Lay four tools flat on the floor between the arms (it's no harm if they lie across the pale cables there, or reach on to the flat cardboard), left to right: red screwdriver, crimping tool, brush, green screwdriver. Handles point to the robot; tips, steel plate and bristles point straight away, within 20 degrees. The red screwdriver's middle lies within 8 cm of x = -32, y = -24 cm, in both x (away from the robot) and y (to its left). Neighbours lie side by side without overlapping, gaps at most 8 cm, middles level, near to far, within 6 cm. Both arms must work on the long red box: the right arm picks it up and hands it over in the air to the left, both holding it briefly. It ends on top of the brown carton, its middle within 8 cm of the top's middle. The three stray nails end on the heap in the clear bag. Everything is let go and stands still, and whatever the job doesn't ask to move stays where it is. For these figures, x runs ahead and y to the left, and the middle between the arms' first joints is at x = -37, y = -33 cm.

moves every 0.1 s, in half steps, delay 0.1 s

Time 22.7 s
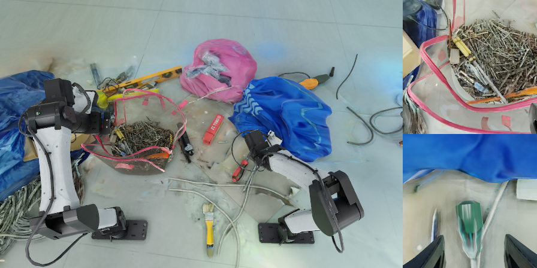C558 R561724359524587544580507441051 L409664358503586550600498497098

R503538514494492502500
R499528512494492502500
R496516506494492502500
R492510502496492502500
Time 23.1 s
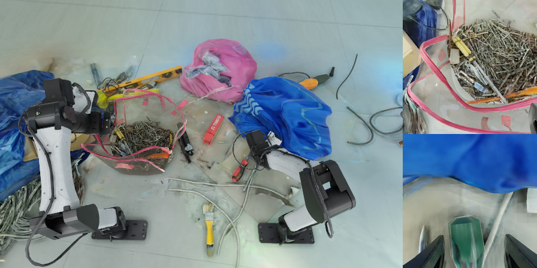C558 R564731362525587542580506440051 L409664358503586550600498497098

R490504501498492502500
R490502499496494504500
R490504497496494502500
R490504497496494502500
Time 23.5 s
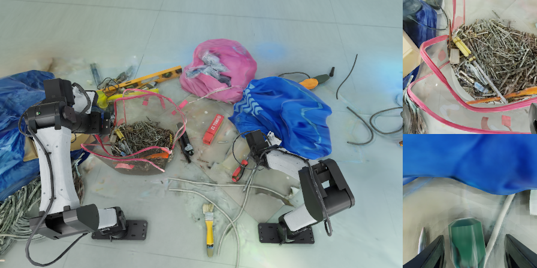C558 R564731362525587542580506440051 L409664358503586550600498497098

R492502498496494502500
R494500500
R496500500
hold
